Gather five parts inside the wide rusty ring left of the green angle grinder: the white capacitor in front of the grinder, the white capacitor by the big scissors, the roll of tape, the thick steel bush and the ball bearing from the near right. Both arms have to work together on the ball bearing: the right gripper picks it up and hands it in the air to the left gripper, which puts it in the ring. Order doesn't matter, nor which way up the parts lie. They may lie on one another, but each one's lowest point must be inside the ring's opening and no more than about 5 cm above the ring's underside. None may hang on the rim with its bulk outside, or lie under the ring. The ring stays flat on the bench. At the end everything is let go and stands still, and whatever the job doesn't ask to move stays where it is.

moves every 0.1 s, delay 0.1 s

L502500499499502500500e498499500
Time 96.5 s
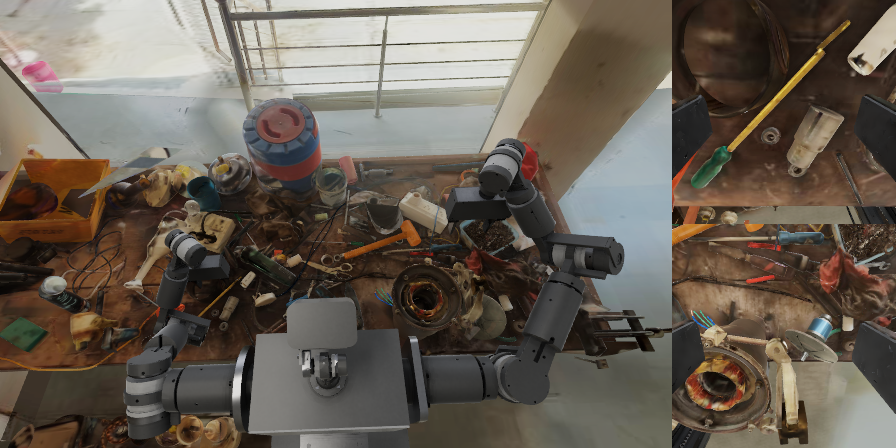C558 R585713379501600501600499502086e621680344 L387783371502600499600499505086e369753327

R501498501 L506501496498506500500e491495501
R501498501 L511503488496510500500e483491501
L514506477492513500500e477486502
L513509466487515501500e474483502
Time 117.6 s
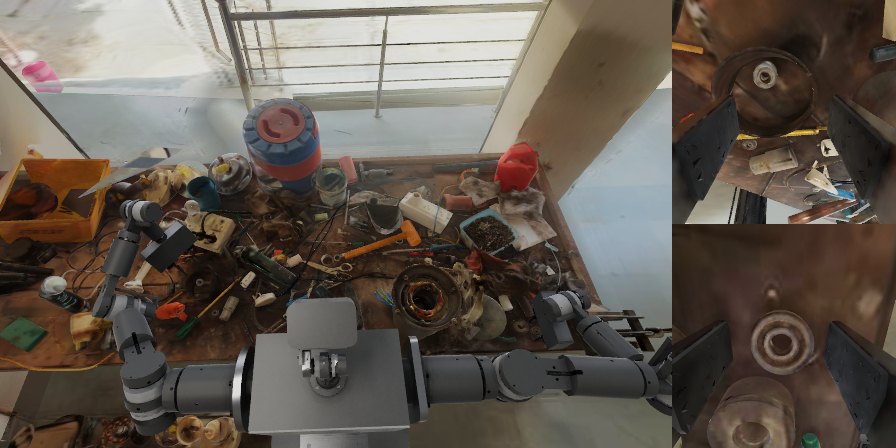C558 R660805333509600500502500400033e660697274 L365781386523597487564495577052e344721331

R501500500500500500467
R500500500500500500467
R500500500500500500467
R500494500
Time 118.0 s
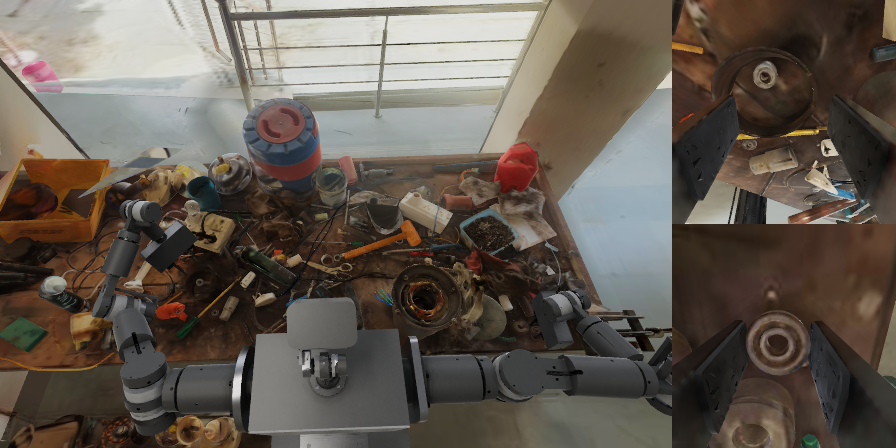C558 R660805333509600500502500400033e660697273 L365781386523597487564495577052e344721331

R499488500
R499486501
R500486502
R500486501
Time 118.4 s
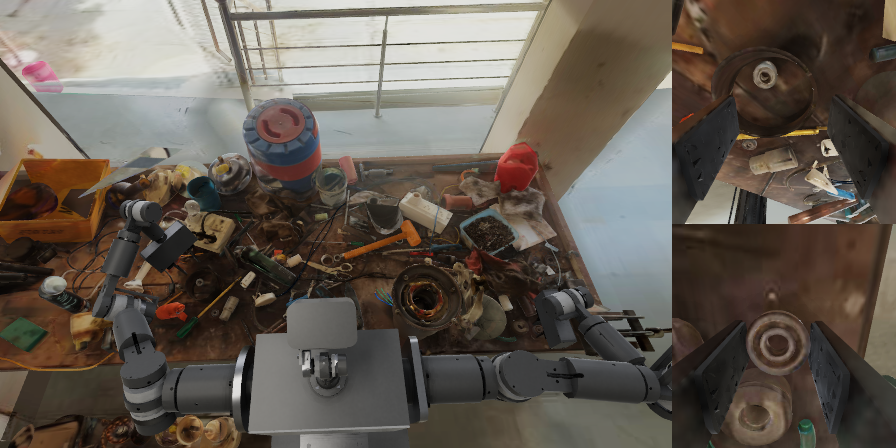C558 R661800333509600500502500400033e659697271 L365781386523597487564495577052e344721331

R499489501
R499489501
R500487501
R500486501
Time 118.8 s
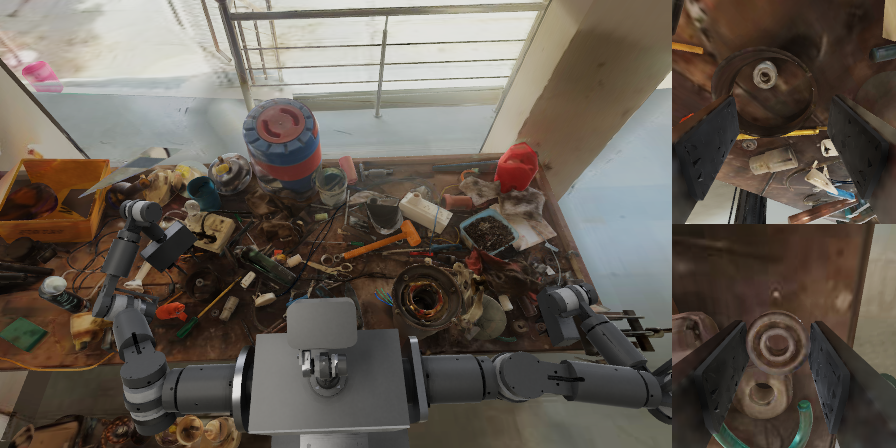C558 R661795333509600500502500400033e659698270 L365781386523597487564495577052e344721331

R499486501e499508494
R499486501e499508495
R499488502
R500488501
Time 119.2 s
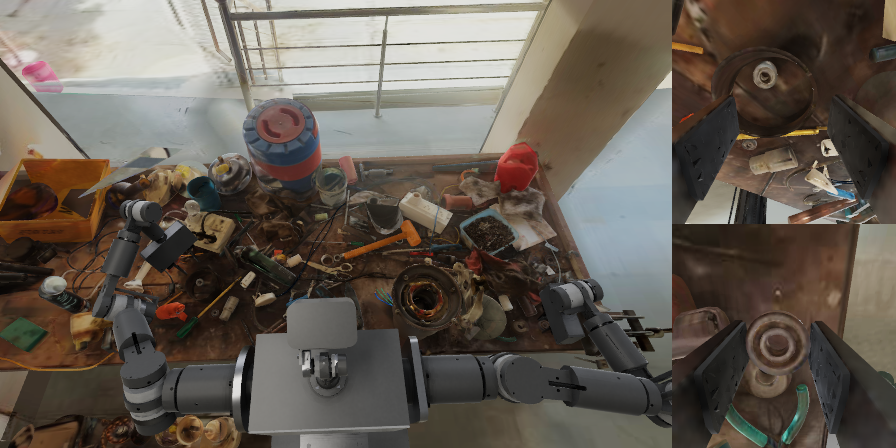C558 R660789333509600500502499400033e659701268 L365781386523597487564495577052e344721331

R500487500
R499486501
R499486501
R499486501
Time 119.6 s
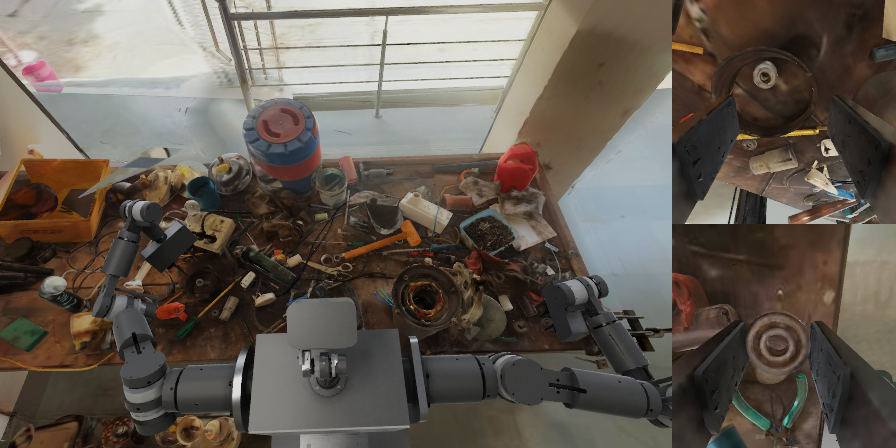C558 R660783334509600500502500400033e659702267 L365781386523597487564495577052e344721331

R499489501
R500495501
hold
hold
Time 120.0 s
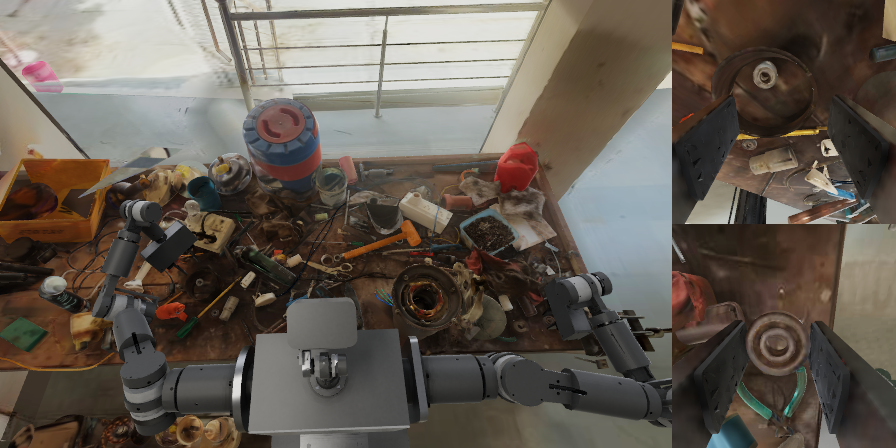C558 R660780334509600500502500400033e659702268 L365781386523597487564495577052e344721331

hold
R498497507502499501490e500500502
R490490527506498502490e502497511
R479481552511496504490e504493524
R464469575515492507490e505490536
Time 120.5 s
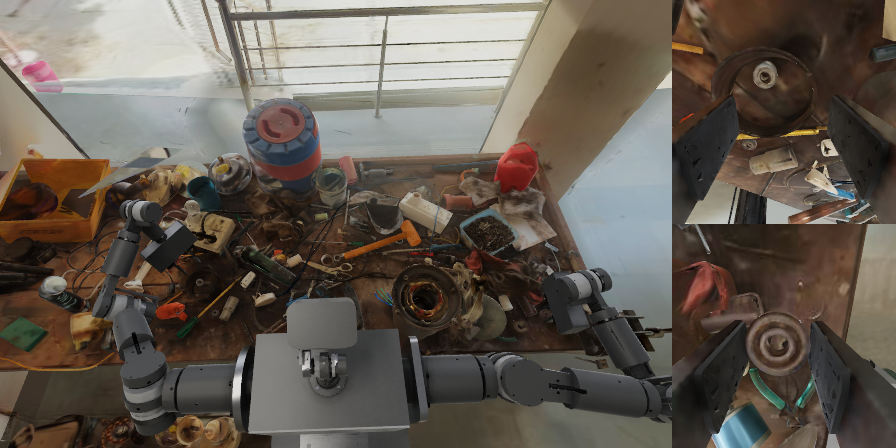C558 R655776345506599509506508401033e659700274 L365781386523597487564495577052e344721331

R446457590519490509490e503487546
R424443598521488513490e500484554
R400429598522485517490e494482561
R378416589522483521490e488480564
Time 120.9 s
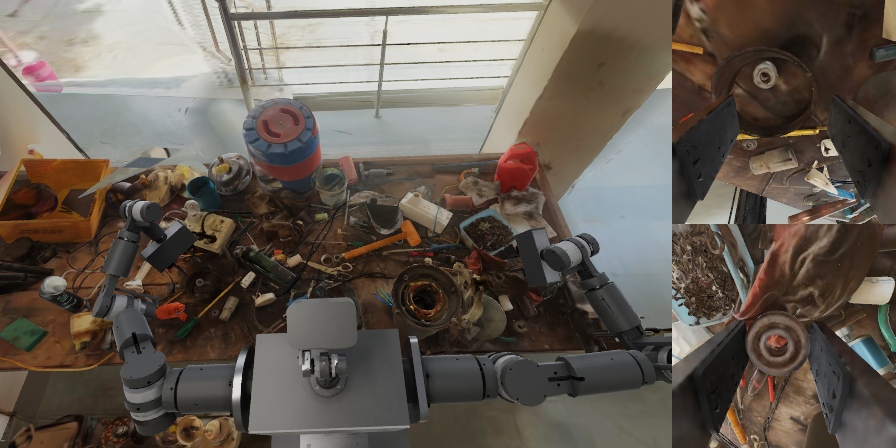C558 R622752386482591537517540410033e658695294 L365781386523597487564495577052e344721331

R362407570520481525490e480480563
R416444534511489515490e487489537
R413442517509488515490e483489534
R367408512511481525490e470483551
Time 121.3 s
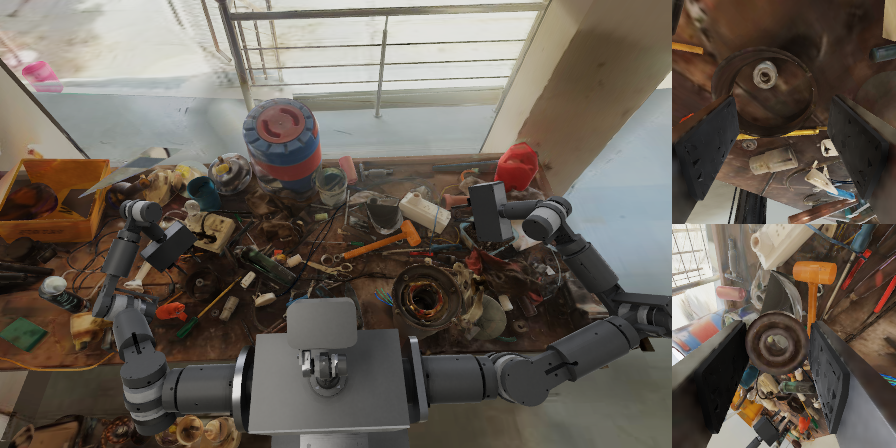C558 R581725403452574547520561423033e652689313 L365781386523597487564495577052e344721331

R414440502507487517490e480490532
R419442488504487516490e477491529
R387413472503481524490e464486540
R385406456502478526490e459486539
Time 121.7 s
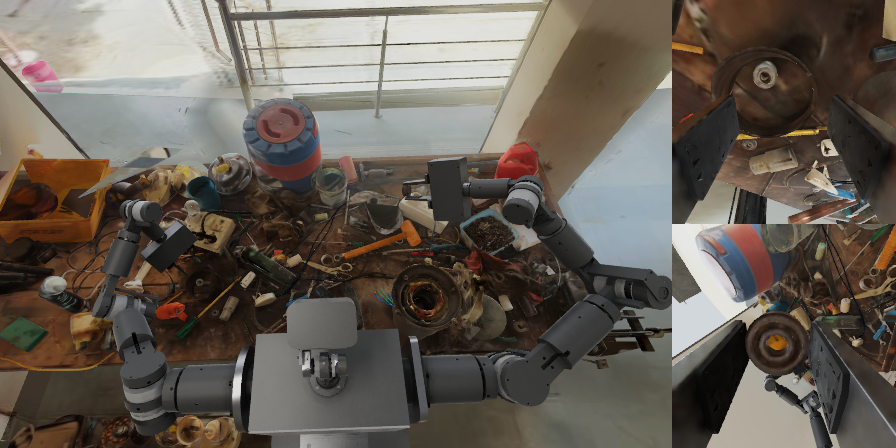C558 R529687398418545534514574434033e639683330 L365781386523597487564495577052e344721331

R406417450499480524490e462489531
R430434452498484519490e467491523
R452451461498488513490e475494516
R474472477498492507490e485496509
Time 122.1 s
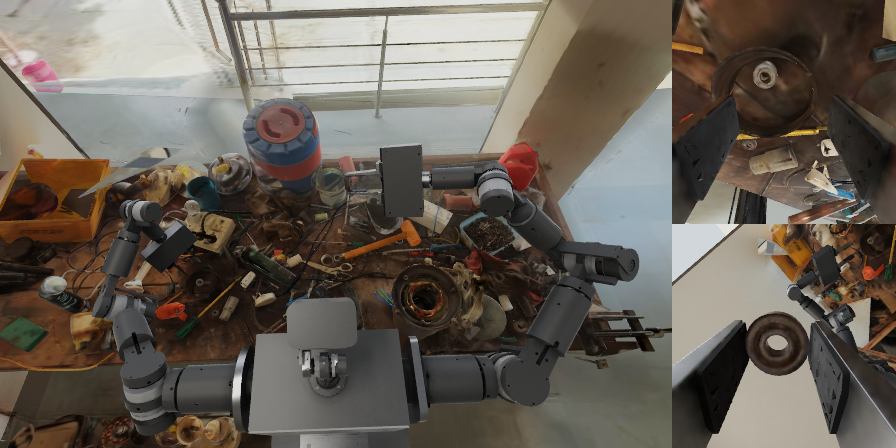C558 R498658378403520511508576435033e625679341 L365781386523597487564495577052e344721331

R492491492499497503490e495499503
R498499498
hold
hold
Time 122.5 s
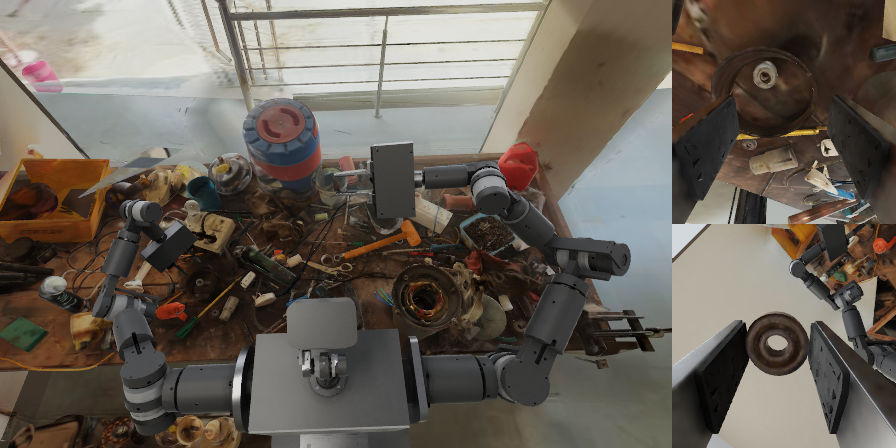C558 R496656376402518508508575434033e622678343 L365781386523597487564495577052e344721331

hold
L511497506503503498500e502502501
L543489523511511491500e510505507
L584474540520520483500e522508515
L620451547528528476500e533509521
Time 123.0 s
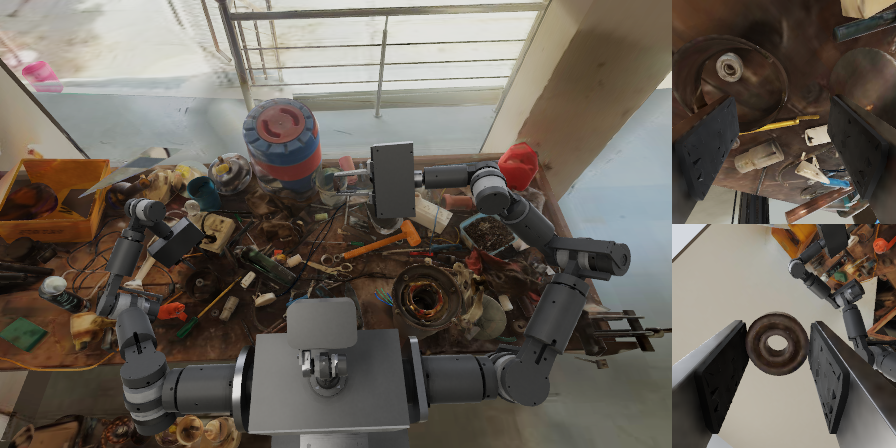C558 R496656376402518508508575434033e622678343 L383775396534594498574475563052e349723334

L648423542535533469500e543509525
L591447521522519481500e527505514
L593430507524520479500e531504514
L634381496539530467500e550504520
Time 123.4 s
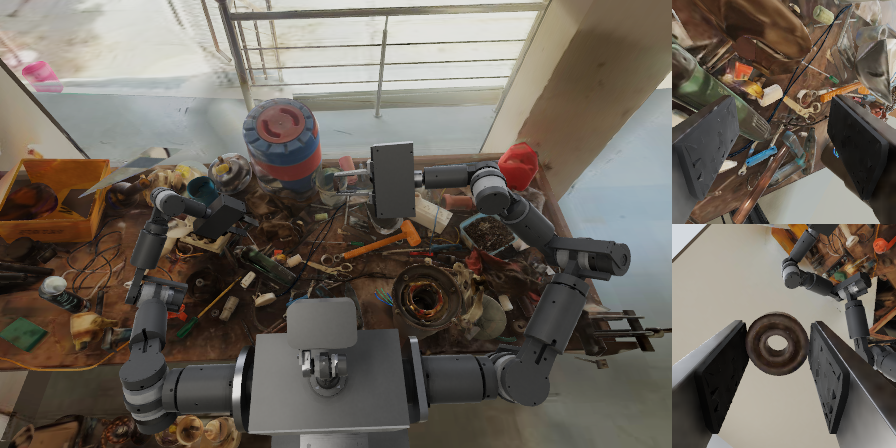C558 R496656376402518508508575434033e622678343 L427751409563576515574435519052e361725342

L587418490524519478500e534501513
L572412476523517478500e534499510
L591366454536523467500e550497512
L556410464522515478500e533498507
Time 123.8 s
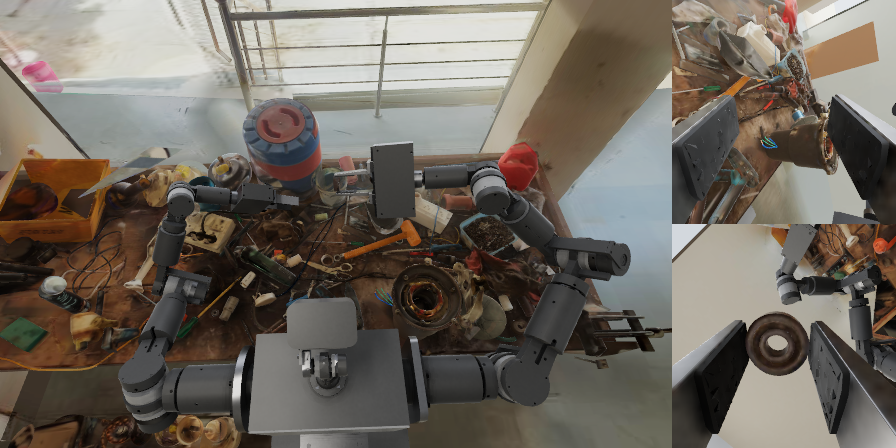C558 R496656376402518508508575434033e622678343 L475698399595528513531417453052e380726348

L535422460518511480500e529497504
L537398444525514473500e538496503
L525408445521512475500e535494502
L510447465511507485500e521496501
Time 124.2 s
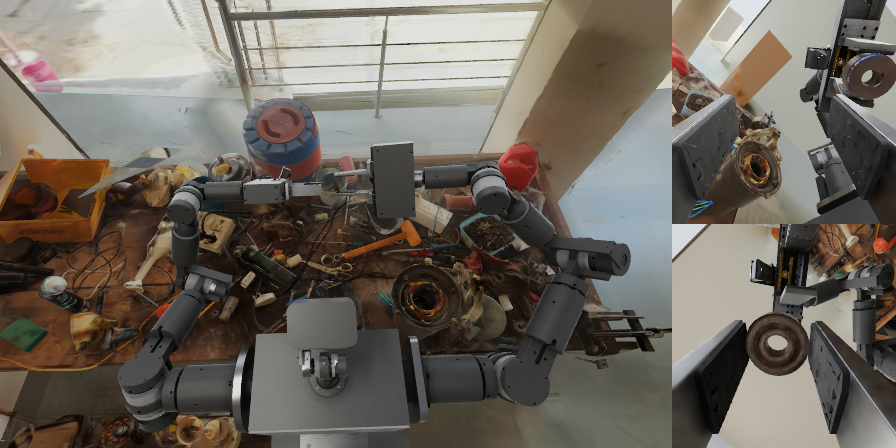C558 R496655376402518508508575434033e622678343 L488665382600498501500430429052e393724351

L503480487504502495500e508498500
L501497498
hold
hold
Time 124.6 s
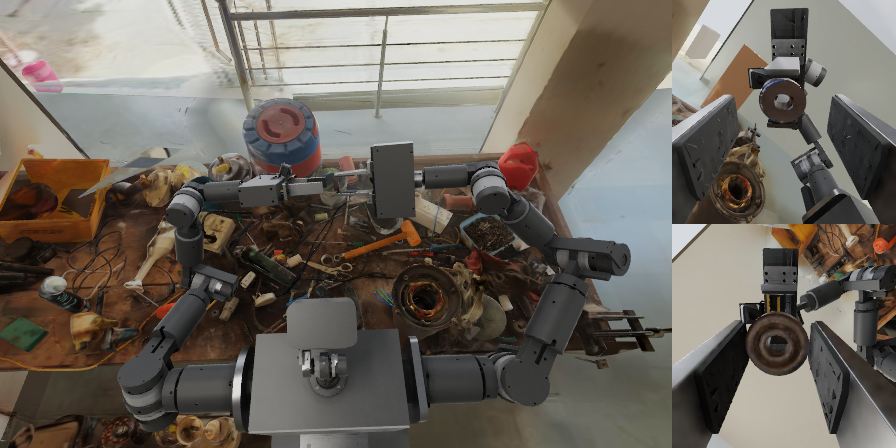C558 R496655376402518508508575434033e622678343 L490656377599489497491435425052e398723351

hold
L508499500e505498500
L523497501e513495501
L526497500e515494501
L512498499e507497500
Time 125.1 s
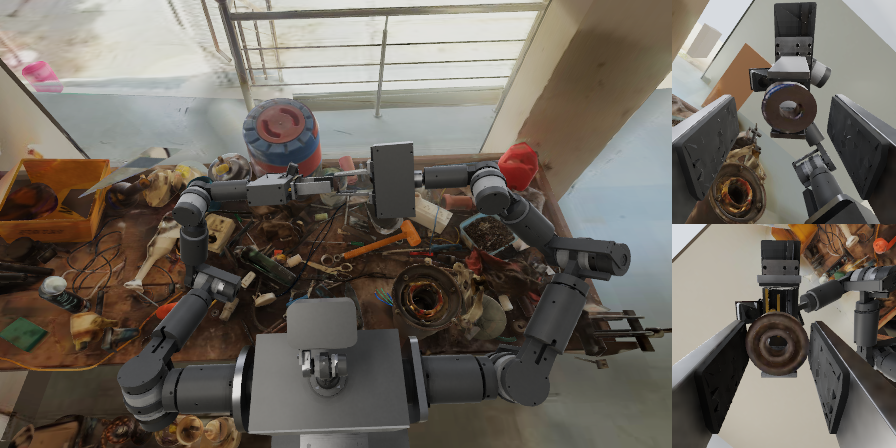C558 R496655376402518508508575434033e622678343 L496656377599490497491435425052e400722351

L503499500
hold
hold
hold
L500500500500500500460
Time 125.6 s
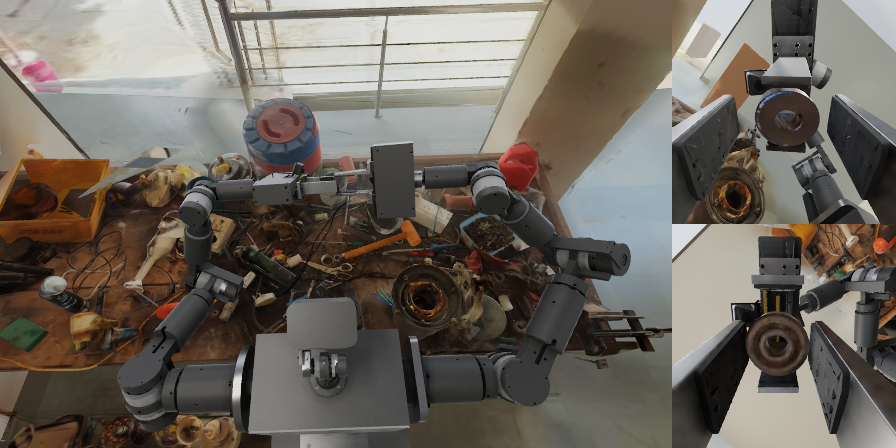C558 R496655376402518508508575434033e622678343 L497655377599490497491435425052e402722351

L500500500500500500460
L500500500500500500466
L500500500500500500466
L500500500500500500466
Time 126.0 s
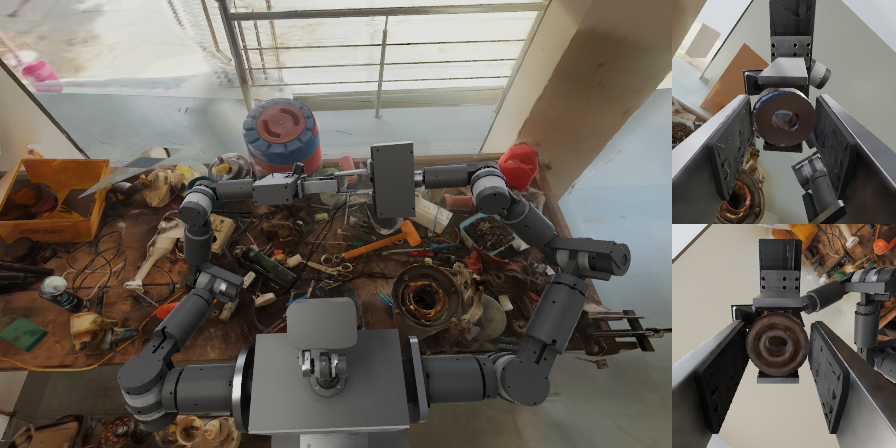C558 R496656377402518509508575434033e622678343 L497655377599490497491435425035e402722351

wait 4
R500500500500500500523
R500500500500500500523
R500500500500500500515
hold
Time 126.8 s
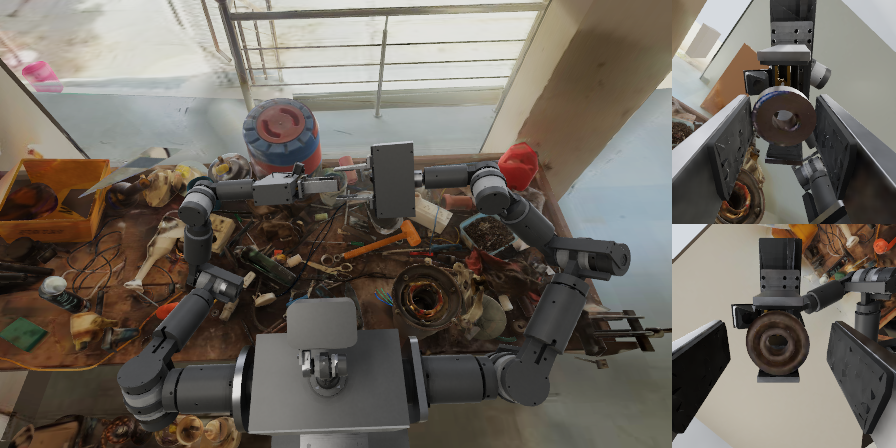C558 R496655376402518509508575434056e622678343 L497655377599490497491435425035e402722351

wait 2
R504499500
R507498500
R507497500
R507498500
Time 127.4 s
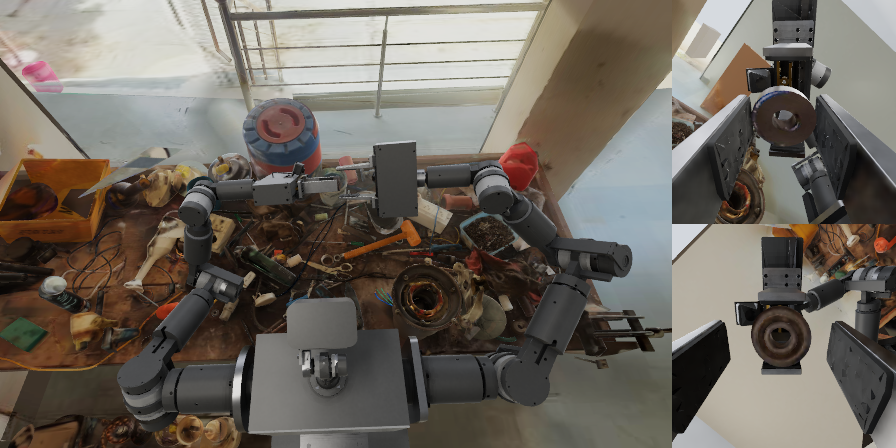C558 R498655376402517509507575434056e623678342 L497655377599490497491435425035e402722351

R506498500
R508495499
R511492499
R511492500
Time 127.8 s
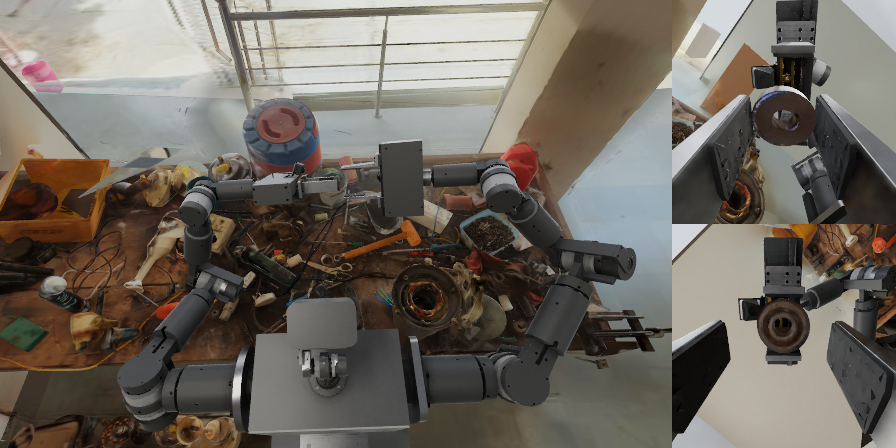C558 R501653376402517508508575434056e625678341 L497655377599490497491435425035e402722351

R510492500
R505496500
hold
hold
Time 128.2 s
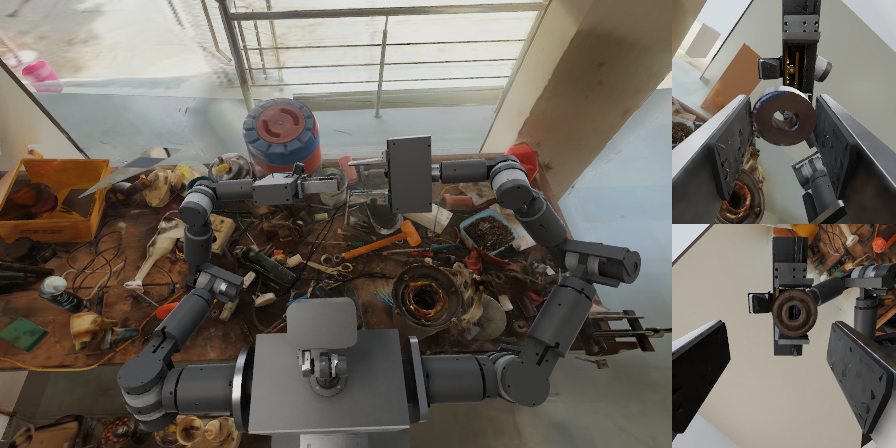C558 R504651376402517509507575434056e626678340 L497655377599490497491435425035e401722351

hold
L498511505501498503490e496502500
L491541520502495511490e484506500
L479580537504491522490e469510499
L460614549504488532490e457513496
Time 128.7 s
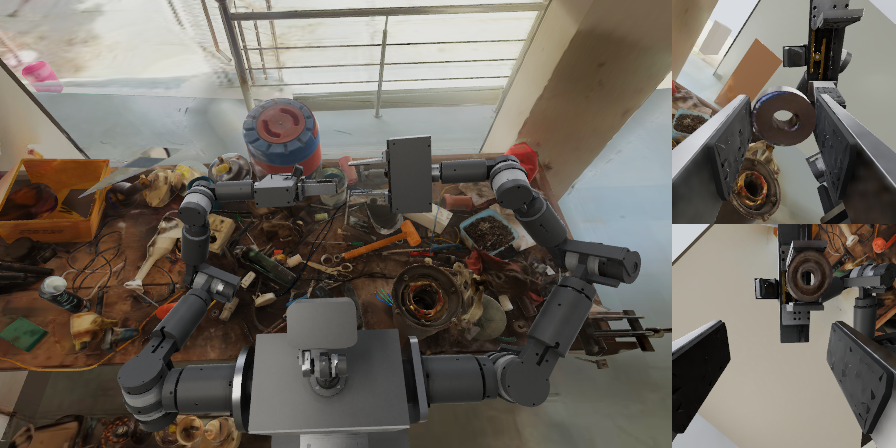C558 R504651376402517509507575434056e626678340 L494667382600501502503437422035e396723351

L433638551503487540490e448514492
L402654544500487547490e441514486
L437587521499493527490e466507491
L421585512497494529490e465505488
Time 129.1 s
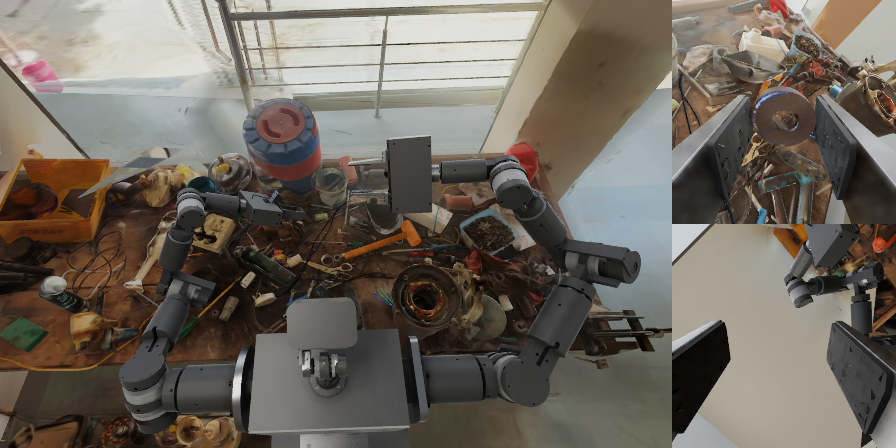C558 R504651376402517509507575434056e626678340 L462727401579558519551455427035e374729346

L371618503493493544490e449504480
L409575499494494529490e466502485
L409558486492496527490e469499485
L372569471487497537490e460496478
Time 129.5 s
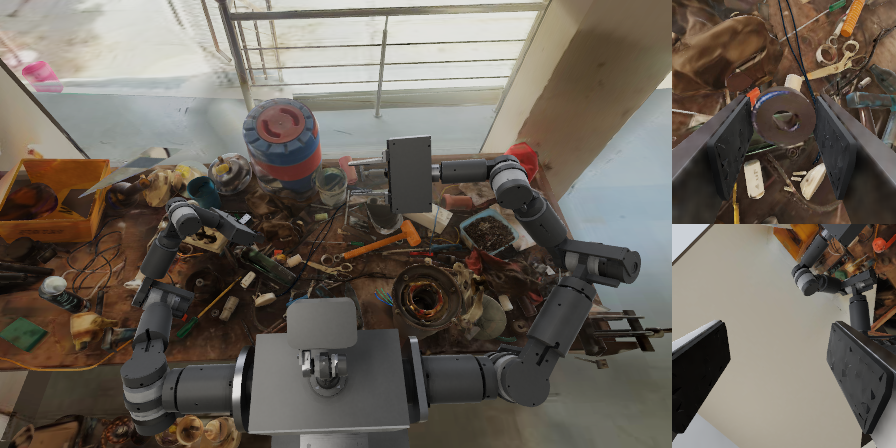C558 R504651376402517509507575434056e626678340 L424759400545587517571476434035e360730340

L370556462485496536490e461495476
L400532464488497527490e471495480
L441515476493498516490e483497488
L478504491497499506490e494499495
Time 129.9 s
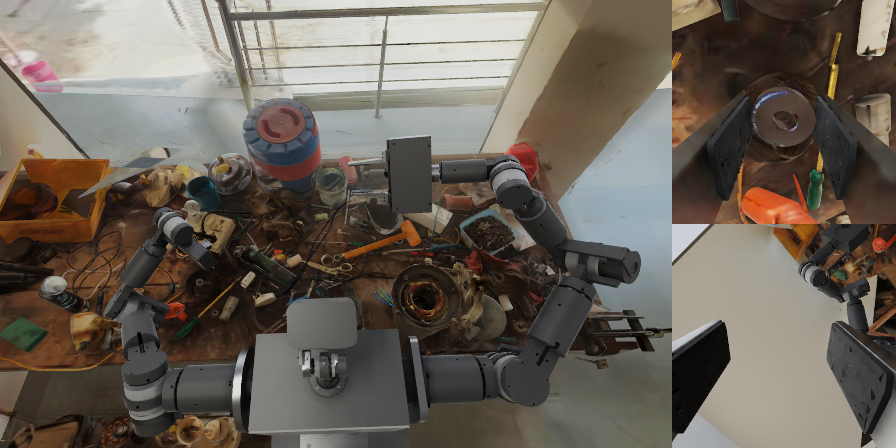C558 R504651376402517509507575434056e626678340 L375779384500600498580499440035e347728332

L496501498
hold
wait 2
L500506500
L499512500
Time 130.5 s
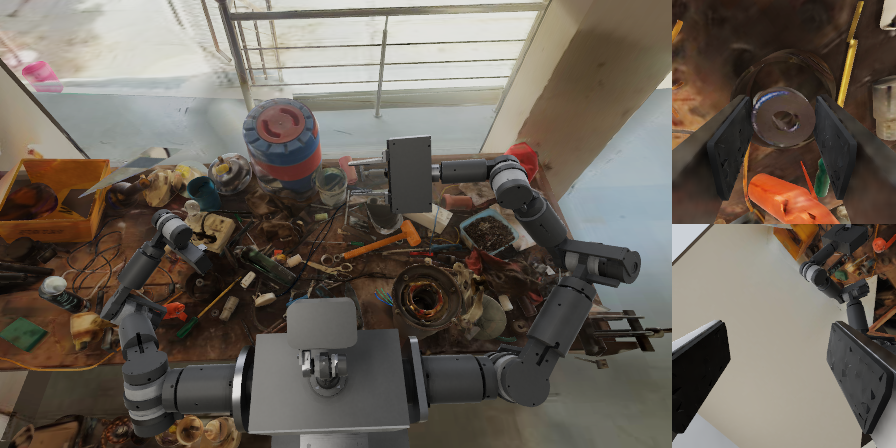C558 R504651376402517509508575434056e626678340 L375779383499600498580500440035e346728330

L499513499
L499514499
L498514499
L498513499
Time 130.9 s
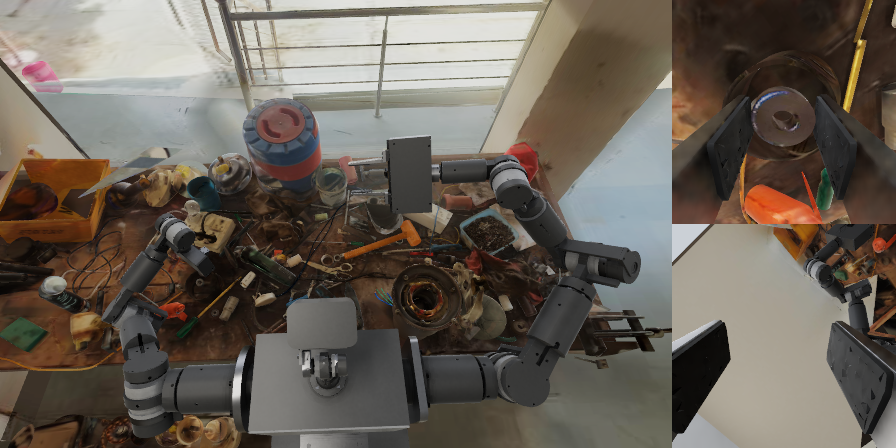C558 R504651376402517509508575434056e626678340 L375785383499600498579499439035e346731329

L499513499
L499513499
L499514499501500499490
L499514499
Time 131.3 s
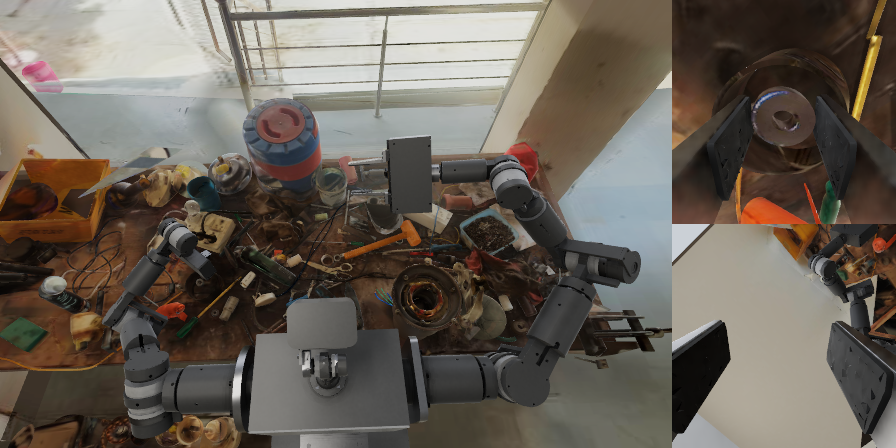C558 R504651376402517509508575434056e626678340 L374791383500600498579499439035e346733327

L498514498
L498513499
L499512499
L500512500
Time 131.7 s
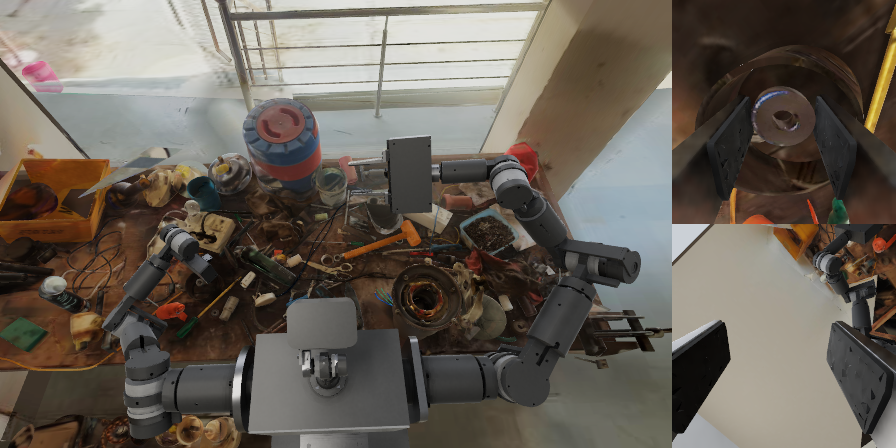C558 R504651376402517509508575434056e626678340 L374797382500600499579499439035e345735325

L501511501
L502510501
L502508502
L501507502
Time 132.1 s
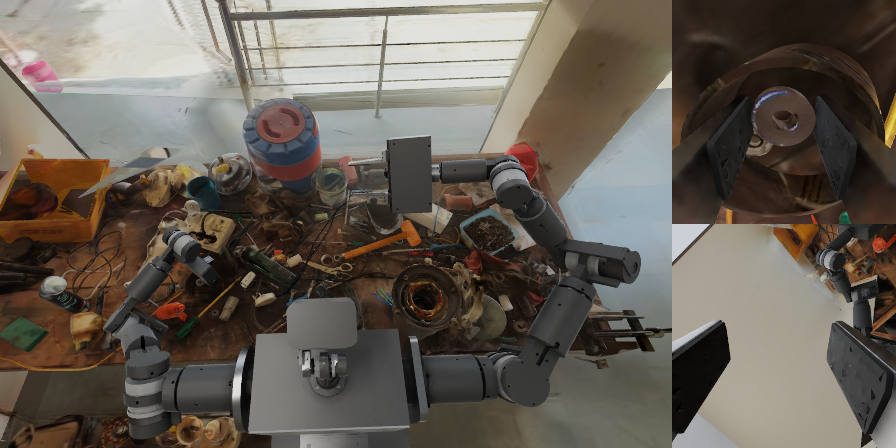C558 R504651376402517509508575434056e626678340 L374801383500600499580500440035e346737324

L501504501500500500514
L500501500500500500507
hold
L500500500500500500495
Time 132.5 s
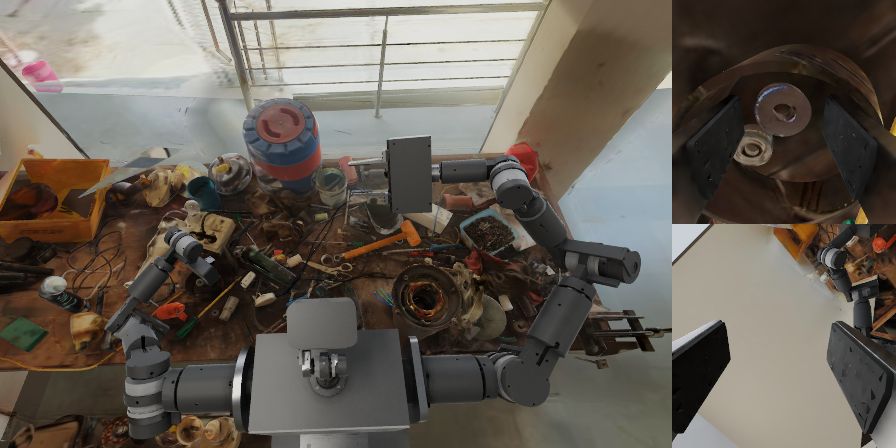C558 R504651376402517509508575434056e626678340 L374802383500600499580499440044e346737325

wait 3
L500494500
L500488500
L500487499
L500488500
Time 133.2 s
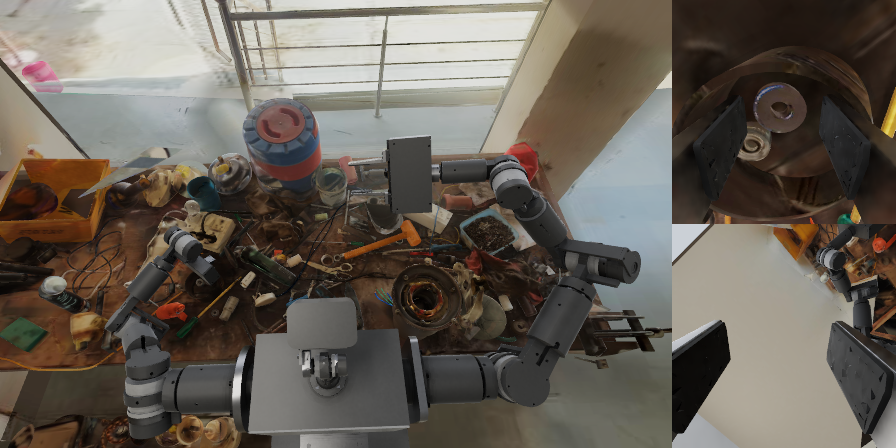C558 R504651376402517509508575434056e626678340 L375799383500600499579499439042e346736325

L500488500
L500487500
L500487501500500500514
L500486501500500500514
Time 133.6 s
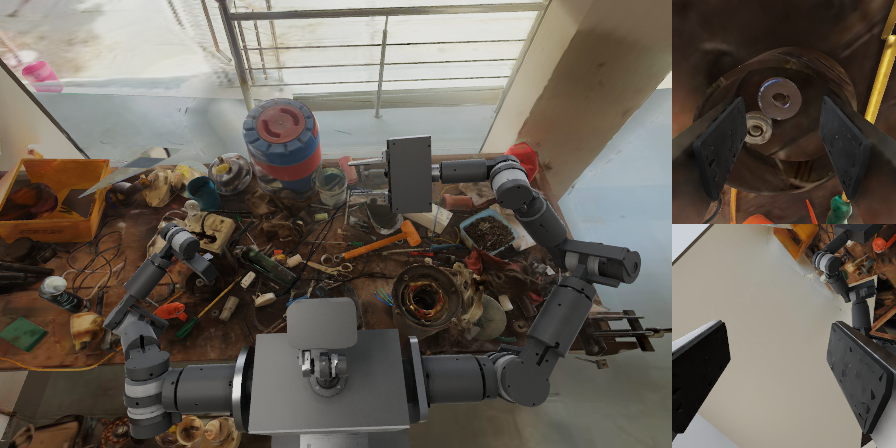C558 R504651376402517509508575434056e626678340 L375793383500600499579499439052e346734326

L500488500500500500505
L500495500
hold
hold
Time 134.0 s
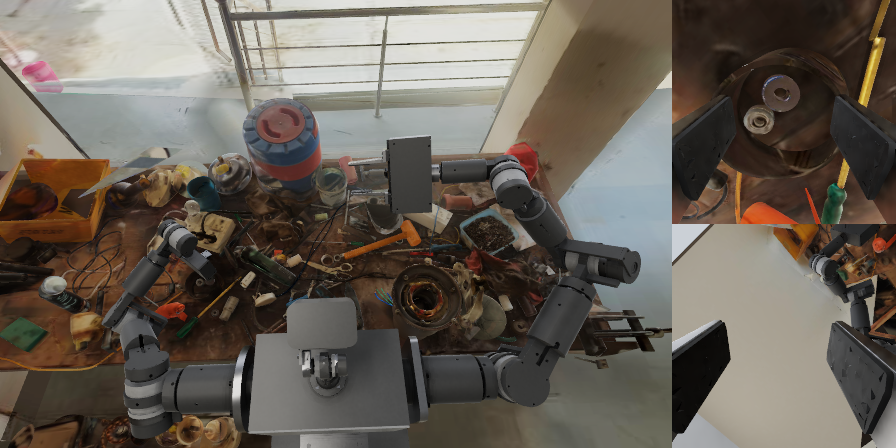C558 R504651376402517509508575434056e626678340 L375791383500600499579499439056e346732328

hold
L513492504501502499500e505497507
L544473512503505498500e518488523
L573452517505509498500e531474538
L581439514507512500500e539462542
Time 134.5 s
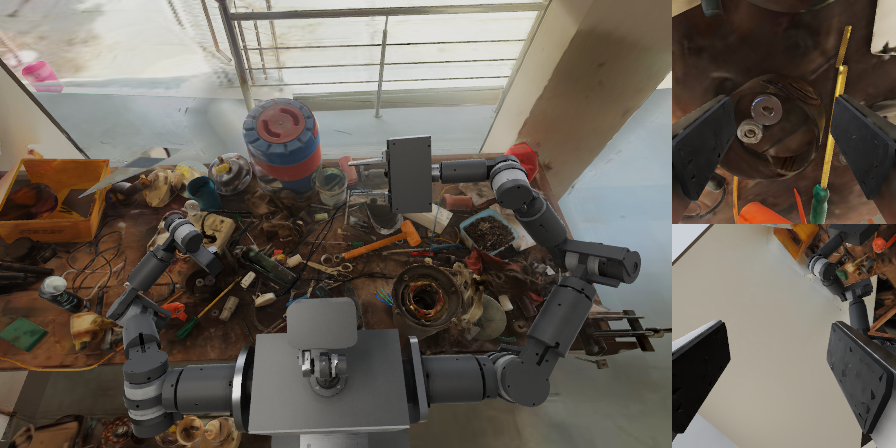C558 R504651376402517509508575434056e626678340 L391780388502600503575500434056e352727335

L569441507507512502500e538460535
L544458502505509502500e527470522
L517482501503503501500e510487508
L503496500
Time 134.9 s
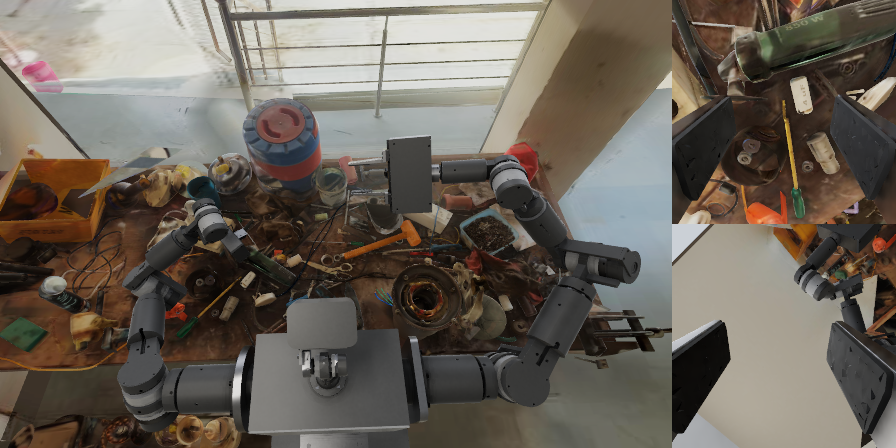C558 R504651376402517509508575434056e626678340 L412762390501599510567507426056e363716346

hold
hold
hold
L509505504500500499500e505503502
L534518513501500495500e520511506
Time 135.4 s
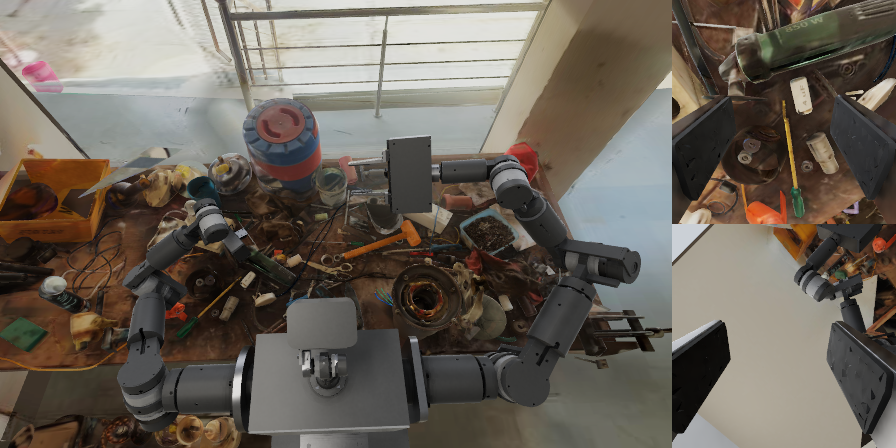C558 R504651376402517509508575434056e626678340 L412762391500599510567508426056e367717347

L565533521502501491500e538520509
L587543523502501490500e553525509
L600546520503501489500e563525505
L603543513505503490500e564523500
